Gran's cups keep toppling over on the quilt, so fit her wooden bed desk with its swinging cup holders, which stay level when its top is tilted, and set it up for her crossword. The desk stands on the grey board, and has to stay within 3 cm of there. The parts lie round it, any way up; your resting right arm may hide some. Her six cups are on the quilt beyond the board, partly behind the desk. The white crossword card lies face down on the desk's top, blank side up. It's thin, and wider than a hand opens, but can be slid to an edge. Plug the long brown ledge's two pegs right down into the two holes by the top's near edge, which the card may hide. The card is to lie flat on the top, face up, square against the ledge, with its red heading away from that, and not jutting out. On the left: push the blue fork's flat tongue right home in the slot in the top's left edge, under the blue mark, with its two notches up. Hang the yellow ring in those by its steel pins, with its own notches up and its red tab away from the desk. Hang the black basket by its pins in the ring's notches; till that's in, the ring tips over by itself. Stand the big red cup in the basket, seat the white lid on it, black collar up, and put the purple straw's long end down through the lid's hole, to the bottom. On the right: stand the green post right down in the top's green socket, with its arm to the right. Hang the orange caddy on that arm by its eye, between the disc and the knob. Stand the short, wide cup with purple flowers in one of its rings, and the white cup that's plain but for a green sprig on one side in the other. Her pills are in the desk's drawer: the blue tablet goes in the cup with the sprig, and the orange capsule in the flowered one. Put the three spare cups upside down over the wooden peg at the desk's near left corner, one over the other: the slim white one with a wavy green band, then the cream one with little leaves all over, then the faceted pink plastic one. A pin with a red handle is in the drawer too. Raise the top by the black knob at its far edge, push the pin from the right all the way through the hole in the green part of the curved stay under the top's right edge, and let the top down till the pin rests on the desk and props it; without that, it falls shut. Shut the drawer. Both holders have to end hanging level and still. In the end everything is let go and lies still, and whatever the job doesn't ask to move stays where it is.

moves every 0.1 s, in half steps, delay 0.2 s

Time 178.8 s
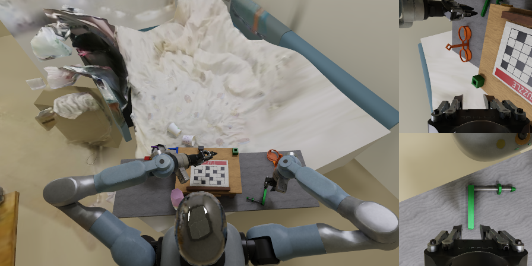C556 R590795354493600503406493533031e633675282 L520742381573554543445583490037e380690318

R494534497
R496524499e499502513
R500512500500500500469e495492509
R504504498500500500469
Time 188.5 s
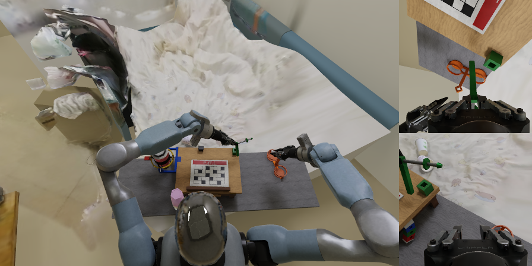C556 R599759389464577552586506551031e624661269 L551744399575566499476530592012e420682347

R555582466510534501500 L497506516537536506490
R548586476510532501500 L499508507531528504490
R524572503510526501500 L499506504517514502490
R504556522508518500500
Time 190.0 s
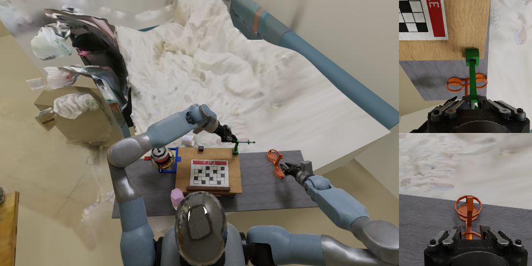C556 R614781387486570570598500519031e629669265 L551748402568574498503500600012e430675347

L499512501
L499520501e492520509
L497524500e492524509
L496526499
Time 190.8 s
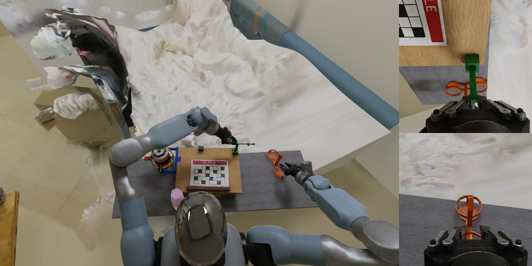C556 R614782387486570570598500519031e629669265 L552753402568574498503500600012e430679349

L497512500
L497506500
L496504502
L496504502
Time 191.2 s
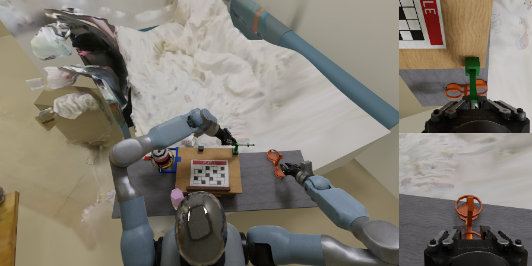C556 R614782387486570570598500519031e629669265 L552754402568574498503500600012e430680349

L496504502
L496504502
L496504502
L497504500
L499504501
L499504501
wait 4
L499502501500500500515
L499502501500500500515
L500500500500500500512
L503494500
L503494500
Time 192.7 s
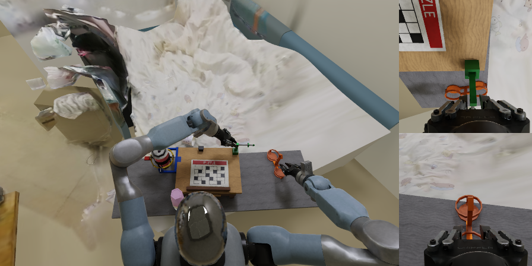C556 R614782387486570570598500519031e629670265 L551756402567574498502500600025e429680349

L504494498
L504494498
R495522517 L487478499
R491542537499498501500 L473460500
R492550541 L463450502
R501542544 L466452499
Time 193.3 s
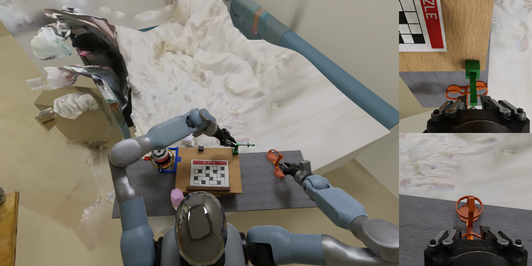C556 R612786390485571569598501520031e632674268 L548753403567574498502501600025e428679348

R500532533 L481472497
R501522523 L496488499
R505510512501500499469 L504498496
R504504504501500499469 L504498496
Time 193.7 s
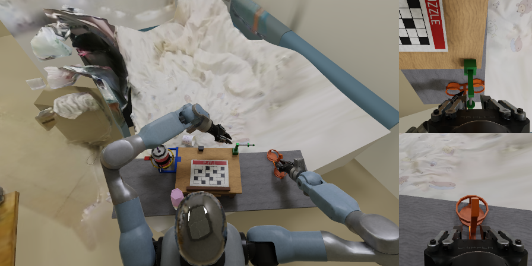C556 R611793397485570569598501520026e637684273 L543747403568574499502500600025e424676346

R504500501501500499479 L504498496
R504500501500500500491 L504496496
R503500500500500500491 L504496496
R503502500500502500491 L504496496
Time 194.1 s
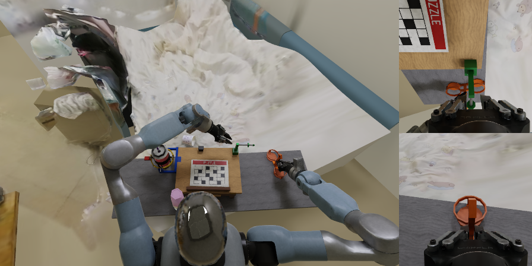C556 R611793397485570569598501521010e637685273 L543747403567574499502500600025e424676346

R503484500 L503496497
R501468501 L503496497
R502460504 L504498498
R502474504 L504498498
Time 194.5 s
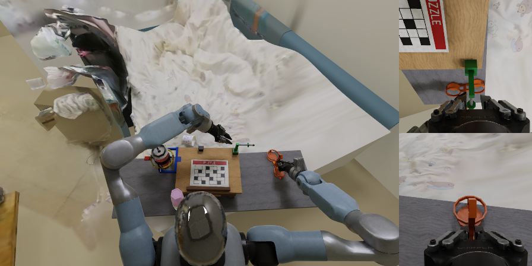C556 R611791397485571569598501519010e637684273 L543747403567574498502500600025e424676346

R500480500 L503498497
R500480500 L503496497
R501478501 L503496497
R501480501 L504496498
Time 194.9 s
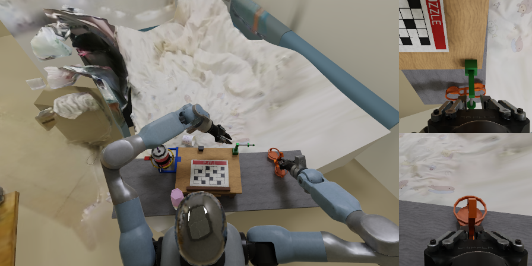C556 R611786397486571569598501519010e636681271 L543747403567574498502500600025e424676346

R501480501 L504496498
R500480503 L503498500
R500482503
R501488501
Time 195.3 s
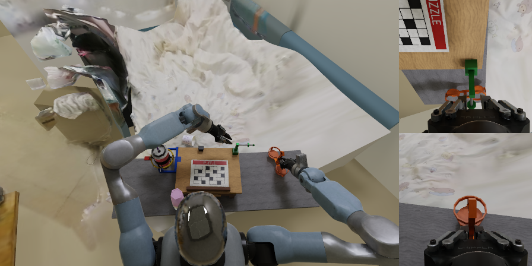C556 R611783397486571569598501519010e635679270 L543747403567574498502500600025e424676346

R501494501 L501498499
R501496501 L501498499
R501496501 L503498500
R501496501
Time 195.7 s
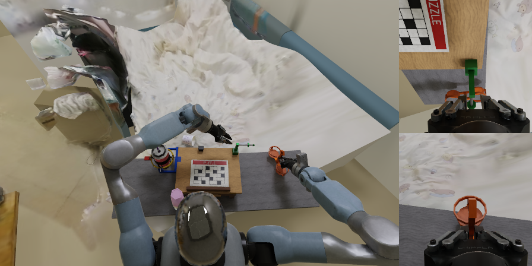C556 R611782397486570570598501520010e635679270 L543747403567574498502500600025e424676346

R501496501
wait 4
R480492504500502500491
R459484509500506500491
R429476514500508500491
R413472513500510500491
R399468514503512500491
R394468513500514500491
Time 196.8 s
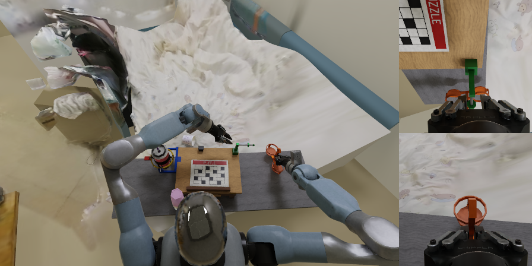C556 R602777400492571570599500512010e637685272 L543747403568574498502500600025e424676346

R400474507500510500491
R416474510501508501491
R434486505501506501491
R440484508504506504491e480674555
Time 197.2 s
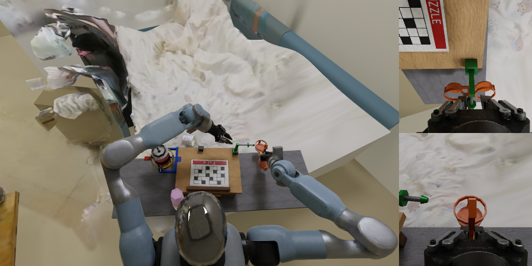C556 R584772402501571570600498501010e641711280 L544747403568574498502500600025e424676346

R463488505
R482494502
hold
hold
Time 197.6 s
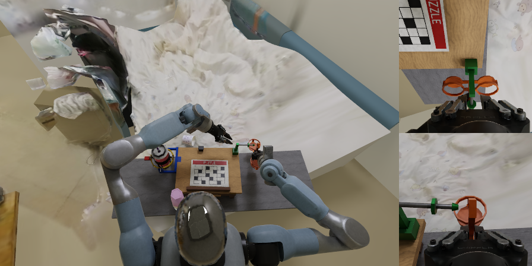C556 R577770403501570572600499499010e640733287 L544747403568574498502500600025e424676346

hold
R489504501
R478506504499502501491
R466504502
R469498502e497494524
R479498500e506468514
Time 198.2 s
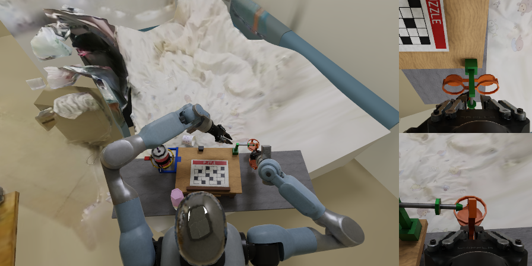C556 R575771403502570571600500497010e638736289 L544747403568574498502500600025e424676346

R486496501
R483498501
R479500500e499494513
R484500499e503480508
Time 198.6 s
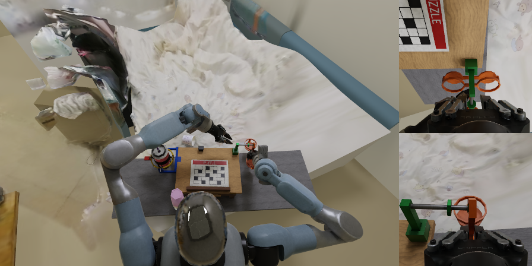C556 R571771403502570571600500497010e638735293 L544747403568574498502500600025e424676346

R490502499
R489506501
R487508499
R490504499e502490504
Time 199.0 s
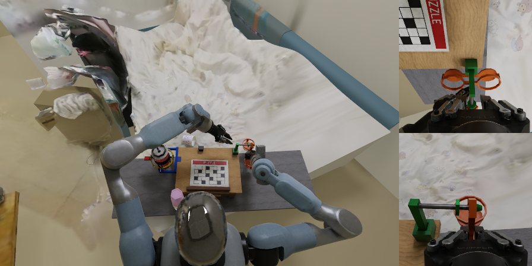C556 R569771403502570571600500498010e638733295 L544747403568574498502500600025e424676346

R494500500e503484500
hold
hold
hold
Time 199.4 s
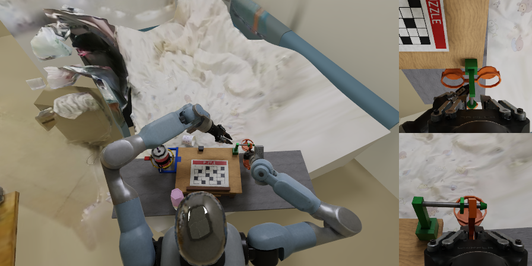C556 R568772403502570571600500498010e638733296 L544747403568574498502500600025e424676346

hold
R500500500500500500514
R500500500500500500512
R500500500500500500511
hold
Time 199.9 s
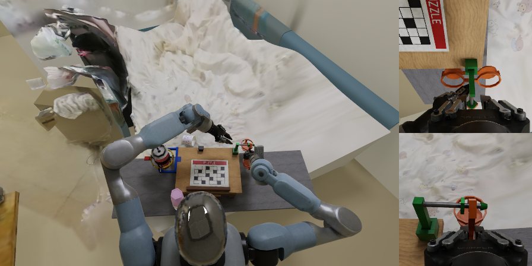C556 R568772403502570571600500498020e638733296 L544747403568574498502500600025e424676346

hold
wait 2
R499480477 L482486511493490493500
R499460456 L466474523487480488500
R497442449 L437472546482468484500
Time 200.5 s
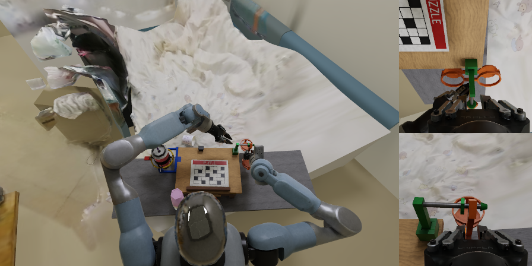C556 R568770400502571570600500497022e639730294 L542745404570571499498504600025e420677345

R497442449e515446465 L426474552478462483500
R499452465503494503500e516436450 L413484561478458483540
R505464480502488504500 L412492566476456484540e442510472
R510460482499482507500 L410508564477456487540e453506474
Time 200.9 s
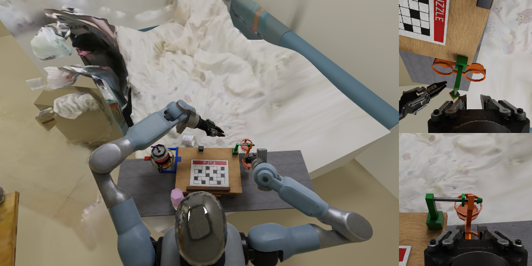C556 R567760392498570571600502501022e641718284 L527739415578562509472521594045e410680341

R513450479499478510500 L406518569478454491526
R522436487499474510511 L406524569478454491514
R522432493496470510511 L410534564478458491506
R522426514492466509508e449332446 L411544563478458491500e478510488
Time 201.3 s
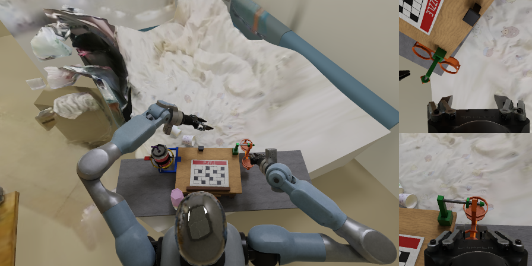C556 R567751387481570568598509518025e640700270 L511740428578559523450536579079e402683337

R520428529489462506500e426298493 L409548566478458491500e485504489
R509440559483456504500e418308571 L410554564478458494500
R501444586480452501500e418342633 L410556564480458495500
R492458611479452500500e429394681 L415566558478460494500
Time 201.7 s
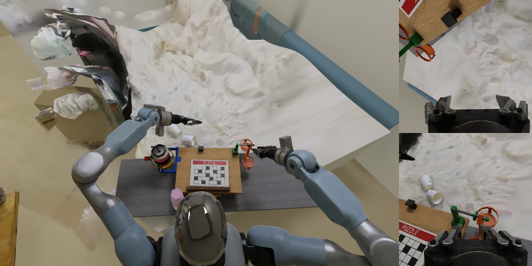C556 R567738390459572556589517542032e630674269 L495748441573558537433550554080e397686335

R484472623482454500500e426436700 L418568556480460493500
R480490619486460504500 L418574553480458493500
R478500612489462506500 L421578550478460494500
R480508597491466510500 L425584545477462493500
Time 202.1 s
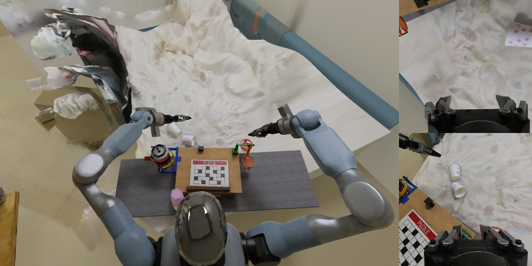C556 R561732412441577525566527570032e613658303 L477762454563561549424562521080e396692337

R481510587493468510500e421540652 L426586544478460491500
R488510564495476509500e434544616 L428594538480460493500
R493510550497482506500 L432596533480462493500
R502504531502492504500 L439600529480464490500
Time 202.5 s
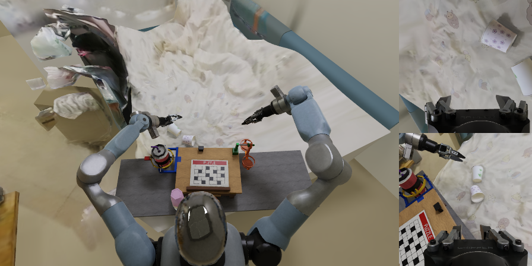C556 R556733424433573507547536581032e603662327 L464776462553564556426567493080e396699339

R502502515 L441602527481464488500
R503496505 L446602521481466488500
R503498503 L451598515481468488500
L462582509485472489500
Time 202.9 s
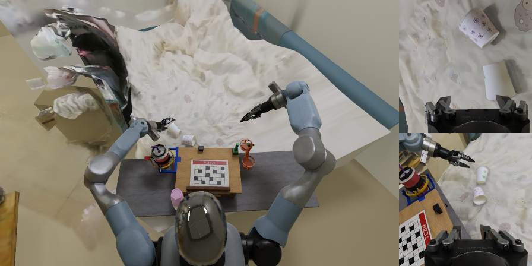C556 R556734428431572505544536582032e598666335 L452798468543568559439570463080e399709342

L469568505488478492500
L486538501494490497500
L494514500
Le497508497
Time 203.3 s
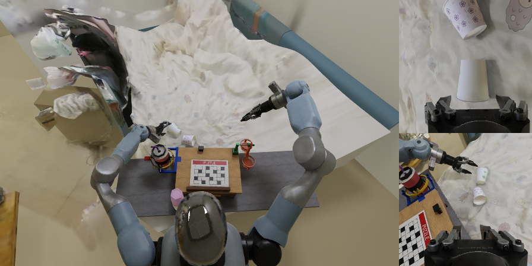C556 R556733428431572505544536583032e598666335 L448809468539570560448570452080e400715344

Le497508497
L496502499
L494504497
L496504499
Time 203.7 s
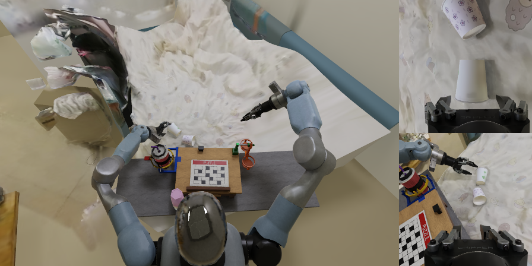C556 R556733428431572505544536582032e599666335 L448808469539570560447570452080e400717344

L496504499
L496504499
L497504497
L499504499
L500502497
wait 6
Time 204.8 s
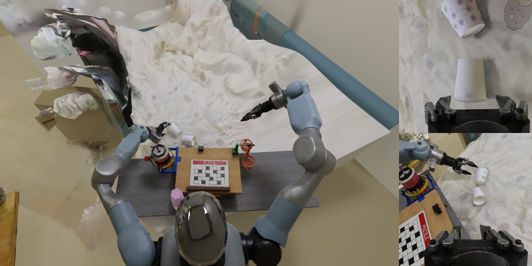C556 R556733428431572505544536582032e599666335 L448809469539570560447570452080e402718345

L511512515500502500500
L524526530500506500500
L529536534
L516536530
L504526522
L507518517
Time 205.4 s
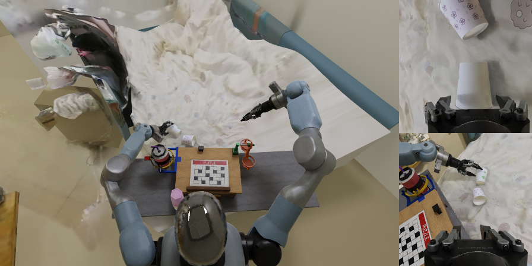C556 R556733428431572505544536582032e599666335 L453814474541570558446570454080e409722348

L502508510500498500494
L502504504500498500494
L500500500500500500488
L503500500499500499488
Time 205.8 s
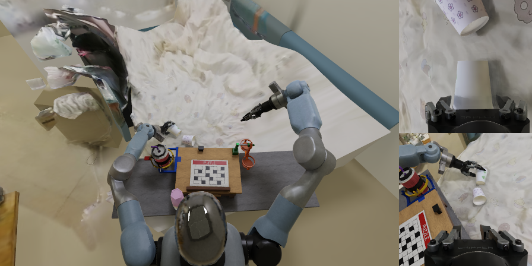C556 R556733428431572505544536582032e599666335 L453817476540570559446570453076e413725350

L503502500499500499488
L500502500500500500488
L500502500500500500488
L500502500500500500494
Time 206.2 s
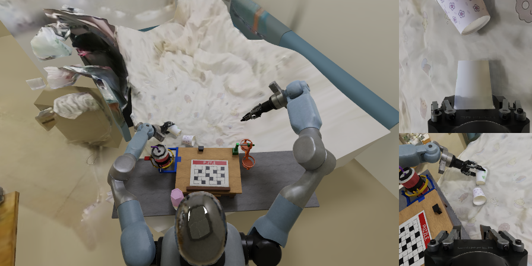C556 R556733428431572505544536582032e599666335 L453816476540570558446570453066e413725350

L501502499500500500494
L501480499500500500494
L500458497500500500504
L500440503
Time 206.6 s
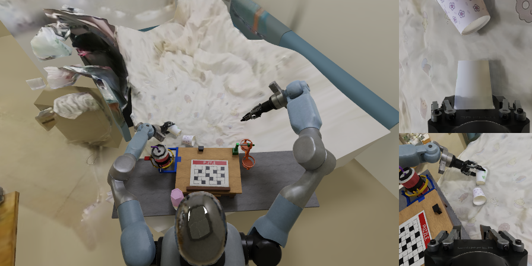C556 R556733428431572505544536582032e599666335 L453816476540571558446569453065e412724350

L503438503
L507462501
L504484501
hold
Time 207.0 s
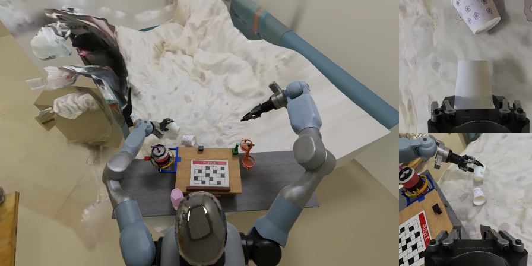C556 R556733428431572505544536582032e599666335 L453805476540570559446570453065e409719349

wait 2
R487514496501502499500 L518484498502508504500
R473530494501504499500 L535466497502514510500
R451542491 L559440494507522517500
R443550497 L574426489510526522500
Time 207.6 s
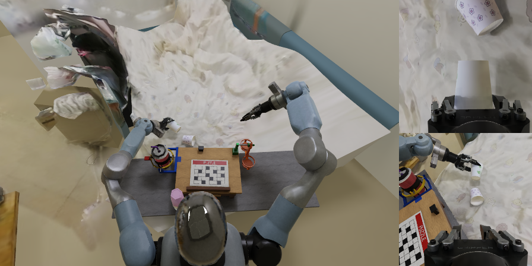C556 R554736428432573508546534582032e599666335 L456803476540571557442568456065e409715349

R449548500497496500500 L582420480513528525500
R457544500496494502500 L588420474517530526500
R477524501 L587424465520530526500
R492510500 L590428460521530527500
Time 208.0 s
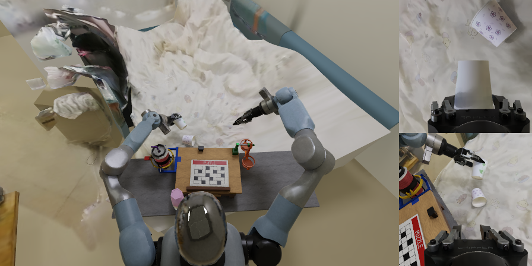C556 R545746429431572506544536582032e598667336 L472786472538573557422558477066e411703349

L591430452524530527500e496450486
L591434447525530526500e495456485
L592438440528528523500
L590440438531528525500
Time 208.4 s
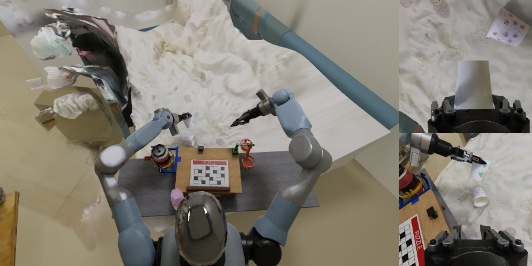C556 R544746429431572505544536582032e597668338 L486774465536570562411545500066e412692347

L588450429531526525500
L589456427532526524500
L589462421532526521500e511470494
L588468420532524521500e515476498
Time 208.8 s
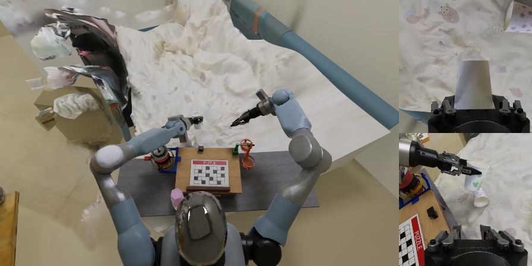C556 R544746429431572505544536582032e597668338 L503762454536560572407526524066e413684344

L590472417534522519500
L593474414535524518500
L586486416533522517500
L578490422529518515500
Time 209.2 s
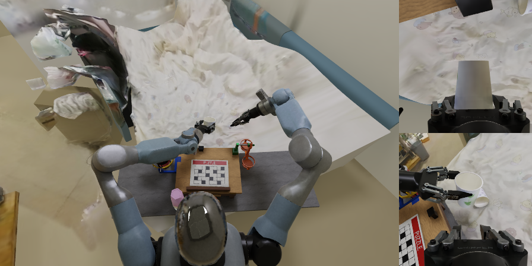C556 R544746429431572505544536582032e597668338 L520754439540545580410505543066e418679344

L566498433523514513500e538504515
L552498448519512509500e526514516
L530506470509506502500
Re492496503 L515504486
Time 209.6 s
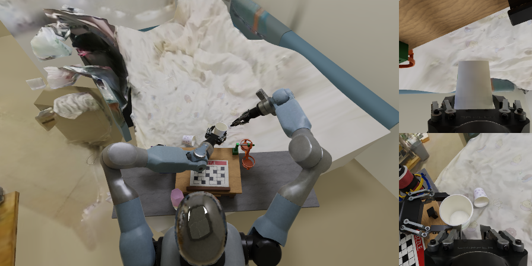C556 R544746429431572505544536582032e597668338 L533752427544534583414488550066e425676346

Re492496503
R504502498
R504502498
hold
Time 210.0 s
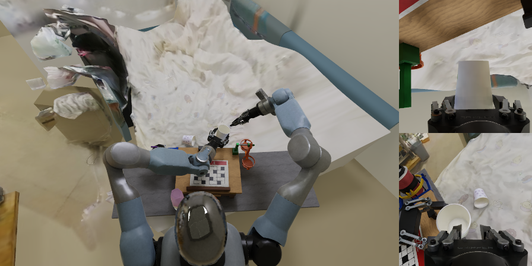C556 R544746429431572505544536582032e596667338 L534752426545533583415487551066e427677347

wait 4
R487514499499500501500
R477524501499500504500
R473526500
R477522498
R479516500
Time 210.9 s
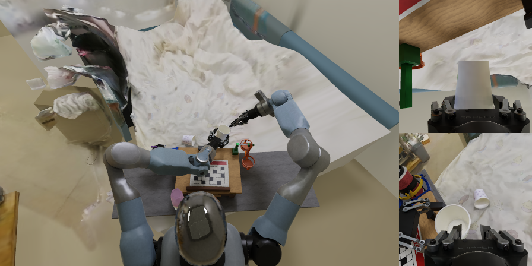C556 R541749429430571505543537582032e596668339 L535752425545533583415487551066e427677347

R483514498
R484512499
R484512499
R484512499
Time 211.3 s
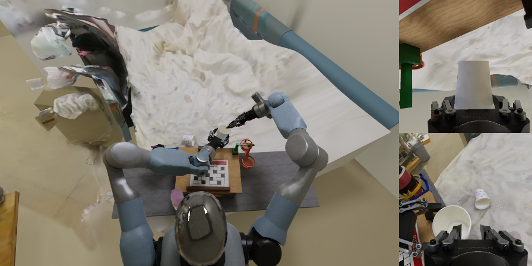C556 R538752430430571505543537582032e595669340 L535752425545533583415487551066e427677347

R486512498
R489510498
R491506498499498501494
R496502499499498501494
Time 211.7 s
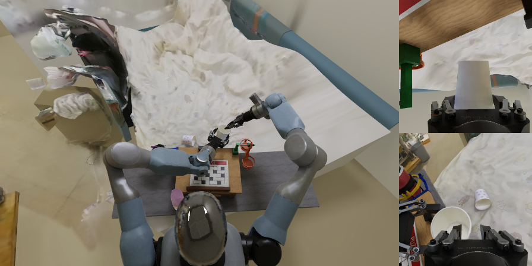C556 R537754429430571505543537582032e595670340 L535752425545533583415487551065e427677347

R497500503500500500488
R497498503500500500488
R497500500500500500488
R497500500500500500489
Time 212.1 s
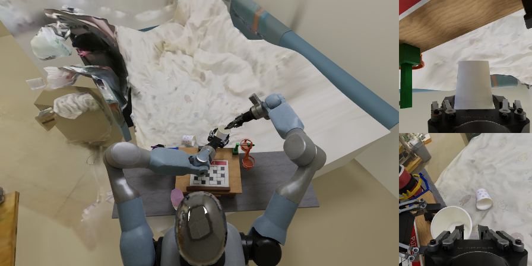C556 R536754429429571504543538582018e594670341 L535752425545533583415487551066e427677347

R497500500500500500491
R499500499500500500493
R500500500500500500494
R501500501501502499495
